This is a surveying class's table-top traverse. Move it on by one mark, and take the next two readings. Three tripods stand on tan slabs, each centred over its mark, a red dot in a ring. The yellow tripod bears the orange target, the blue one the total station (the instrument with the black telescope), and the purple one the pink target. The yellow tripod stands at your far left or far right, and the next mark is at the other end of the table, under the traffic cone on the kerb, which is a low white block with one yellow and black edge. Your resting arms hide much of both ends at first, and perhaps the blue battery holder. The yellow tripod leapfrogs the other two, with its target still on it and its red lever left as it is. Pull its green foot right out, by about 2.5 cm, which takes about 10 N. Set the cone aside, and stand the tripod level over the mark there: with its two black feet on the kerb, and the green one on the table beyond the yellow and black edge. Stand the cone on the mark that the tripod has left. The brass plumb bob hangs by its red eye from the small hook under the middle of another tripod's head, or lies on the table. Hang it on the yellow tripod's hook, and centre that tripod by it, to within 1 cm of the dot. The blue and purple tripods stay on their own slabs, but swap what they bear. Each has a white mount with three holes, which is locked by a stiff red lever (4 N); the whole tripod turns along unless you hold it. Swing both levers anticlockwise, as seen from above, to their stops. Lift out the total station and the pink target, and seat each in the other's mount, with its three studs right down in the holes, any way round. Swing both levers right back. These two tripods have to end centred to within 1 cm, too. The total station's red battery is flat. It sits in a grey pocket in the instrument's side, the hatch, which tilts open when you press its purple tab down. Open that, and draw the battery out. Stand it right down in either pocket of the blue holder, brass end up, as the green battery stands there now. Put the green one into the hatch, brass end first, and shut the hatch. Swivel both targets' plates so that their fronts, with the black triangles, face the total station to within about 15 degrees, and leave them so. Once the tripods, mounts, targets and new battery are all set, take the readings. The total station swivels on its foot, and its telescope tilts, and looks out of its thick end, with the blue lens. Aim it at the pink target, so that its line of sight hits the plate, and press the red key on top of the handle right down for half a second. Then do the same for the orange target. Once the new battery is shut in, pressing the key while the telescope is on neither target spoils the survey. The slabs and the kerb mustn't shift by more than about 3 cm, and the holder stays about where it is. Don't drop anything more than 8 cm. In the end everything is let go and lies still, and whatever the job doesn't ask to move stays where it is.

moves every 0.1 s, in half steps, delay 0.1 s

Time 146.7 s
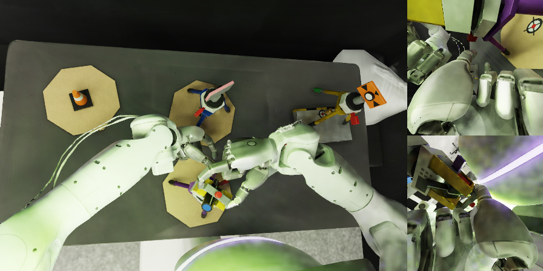C576 R535651242445539426580500440060e644646218 L542682261565539435513578561035e449621218

R502516500
R502516500
R502518500
R502518498
R502518498500500496490
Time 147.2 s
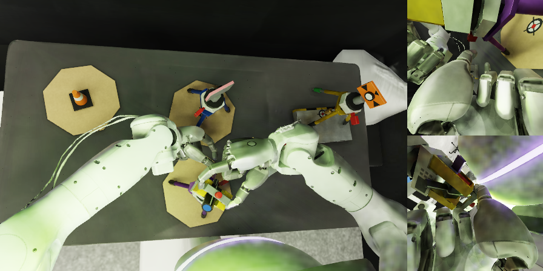C576 R535651242445538426580501441060e644646218 L542682261565539435513578561035e449621218

R502518500
R502518500500500494490
R502518500501500492490
R502518500501500492490
R502518500501502492490
R502518500500502494490
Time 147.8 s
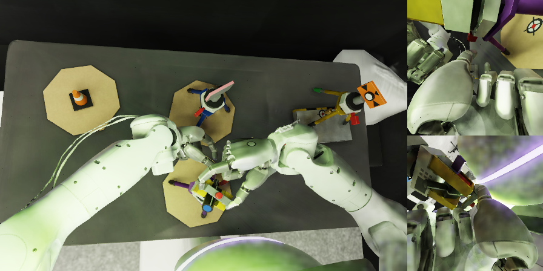C576 R535651242445537425581501441060e644646217 L542682261565539435513578561035e449621218

R502518500500500494490
R502518500503500492490
R502518500503500492490
R502518502501502492490
R504518502500502494490
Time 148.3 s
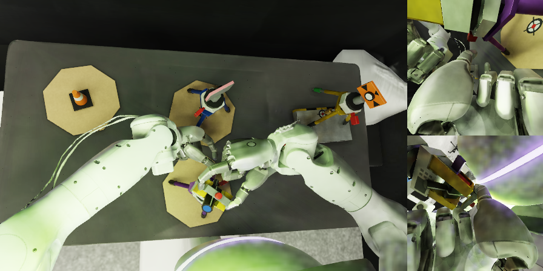C576 R535651242445537425581501441060e644646217 L542682261565539435513578561035e449621218

R504518502500500494490
R502518500501500492490
R502518500503502492490
R502518500503502492490
R502518502501500492490 L500500500500502500532
R502518502501500492490 L500500500500502500532
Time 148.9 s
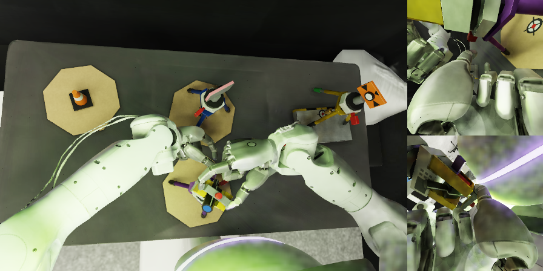C576 R535651242445537425581501441060e644646217 L542683261565539435513578561044e449621218

R502518500500502494490 L502500498500500500514
R502518500500502494490
R502518502503500492490
R502518502503500492490
R504518500501502492490
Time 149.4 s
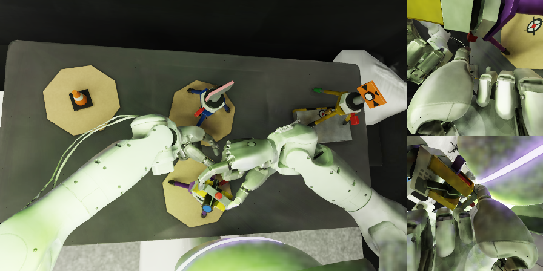C576 R535651242445537425581501441060e644646217 L542683261565539435513578561066e449621218

R504518502500502494490 L506504494
R502518502500500494490 L511506491
R502518500503500492490 L513508489
R502518500503502492490 L513508487
R502518502501502492490 L513504483500508498500
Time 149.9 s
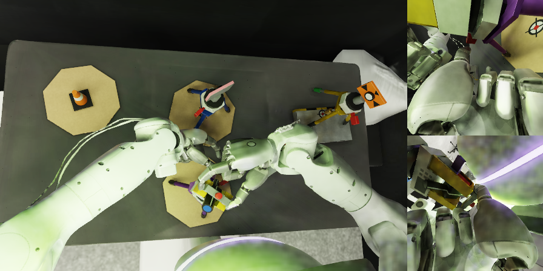C576 R535651242445537425581501441060e644646217 L544684259565539435514578561066e449621218

R502518502501502492490 L514502479500514498500
R502518502500502494490 L511500485500510500500e511488513
R502518502500500494490 L511500487500514500500e515486517
R502518502501500492490 L513500483500522500500
R502518500503502492490 L513500481500522500500
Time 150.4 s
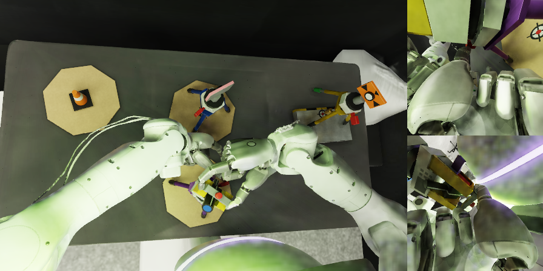C576 R535651242445537425581501441060e644646217 L547684255557539428521578559066e452620221

R502518500503502492490 L507500488500512500500
R502518502500502494490 L505500488500512500500
R502518502500502494490 L507500484500516500500
R502518502503502492490 L507500484500516500500
R502518504503502492490 L505500486500514500500
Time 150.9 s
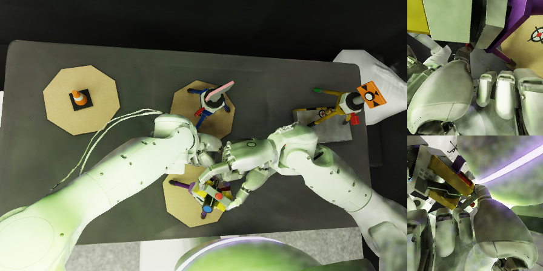C576 R535651242445537425581501441060e644646217 L549684252547539421529578555066e456620224

R502518504503502492490 L505500486500512500500
R502518504502502494490 L503500486500510500500
R502518504502502494490 L503500488500508500500
R502518504502502494490 L501500490500506500500
R502518504503502492490 L501500490500506500500
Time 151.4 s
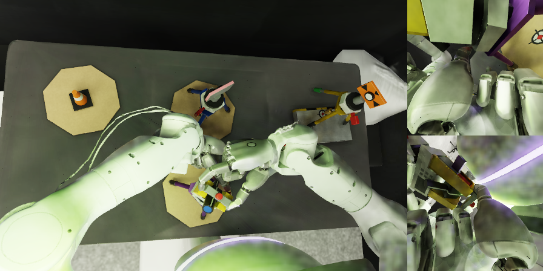C576 R535651242445537425581501441060e644646217 L550684249540539417534578553066e458620226

R500516504503502492490 L501500490500506500500
R500518504503502492490 L501500490498506500500e507488509
R502518504500502494490 L501500490498506500500e507486509
R502518504500502494490 L501500492500506500500
R502518504502502494490 L500500494
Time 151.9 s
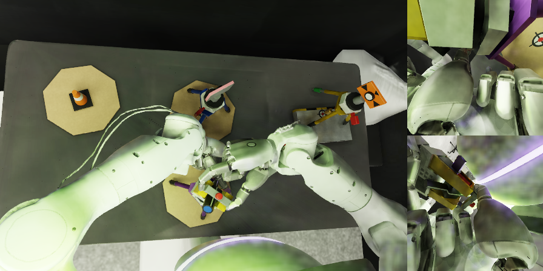C576 R535651242445537425581501441060e644646217 L550684247536539415537578551066e460619227

R502516502503502492490 L500500498
R500516504503502492490 L502500502
R502518504500502494490 L502500506
R502518504500502494490 L501500508e509488509
R502516504502502494490 L502500506e509486509
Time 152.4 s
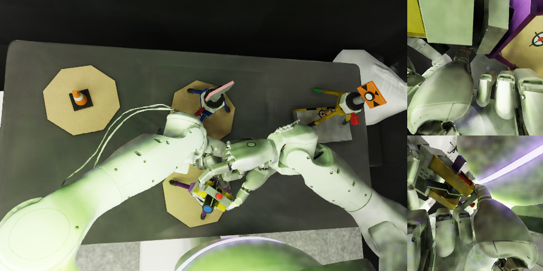C576 R535651242445537425581501442060e644646217 L550684248534539414537578550066e460619227

R502518504503502492490 L502498506
R502518504503502492490
R502518504502502494490
R502518504502502494490
R500518504503502492490
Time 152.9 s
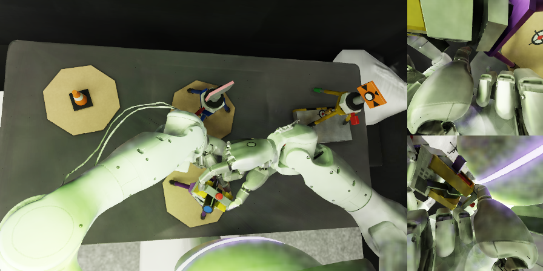C576 R535651242446537425581501442060e644646217 L550684248534539414537578550066e461617228

R500518504503504492490
R502518504500504494490
R502518504500502494490
R502516504503502492490
R502516504503502492490
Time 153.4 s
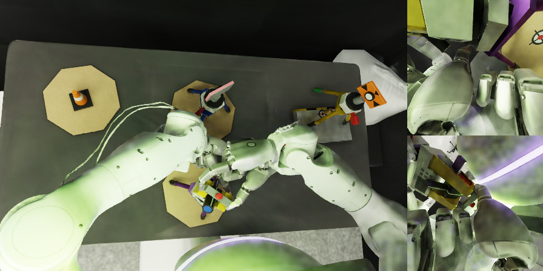C576 R535651242445537425581501441060e644646217 L550684248534539414537578550066e462617228

R502518504502502494490
R502518502502502494490
R502518504501502492490
R502518504501502492490
R502518504502502494490
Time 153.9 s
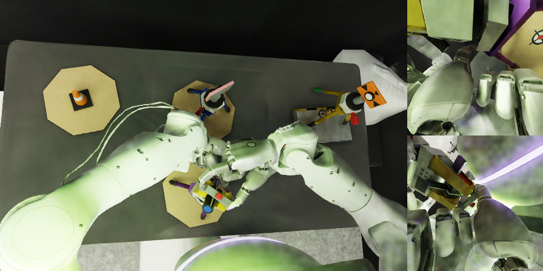C576 R535651242445537425581501441060e644646217 L550684248534539414537578550066e461617228

R502518502502502494490 L493496508
R502518502500502494490 L485492515502498500500
R502518502500502494490 L485492513
R502518502502502494490 L485492515500498502500
R502518502502502494490 L483492517500496502500
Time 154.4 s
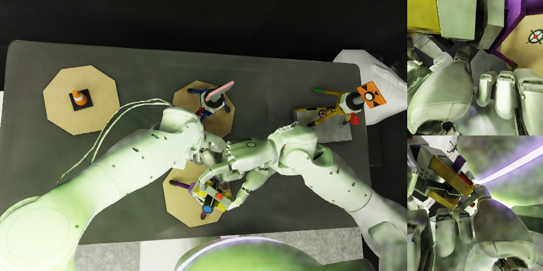C576 R535651242445537425581501441060e644646217 L548682251535539415537578551066e460616228

R502518502502502494490 L487494513
R502518500 L485492513500498500500e498480502
R502518500 L483490515500496498500e498476502
R502518502500500494490 L487492515
R502518500 L487492513
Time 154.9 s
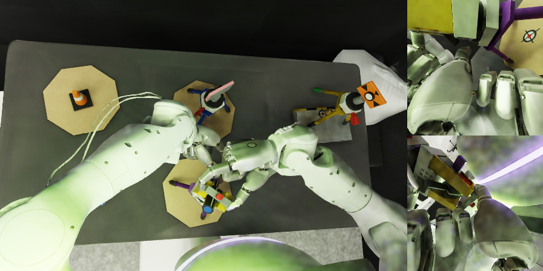C576 R535651242445536425581502441060e644646217 L544680255538539416536578552066e459612228

R502518500 L487492511502498502500
R502518500 L487494511
R502518500e497510492 L489494509
R502518500502500496490e497510492 L489494509500498500500
R502518500 L489496509
